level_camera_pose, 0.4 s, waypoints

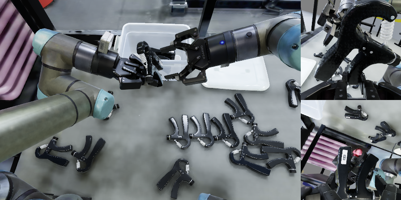R 30 392 323, -93 38 1, 11 31 -94, 74. L 0 438 304, 94 27 -20, -13 -26 -96, 25. Camera 765, -2 88 48, 100 2 0
R508598331407538501511531406074 L500610326594527480487474404025

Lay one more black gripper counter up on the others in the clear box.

R507597330406534504508534406073 L500610326594528480487474404000
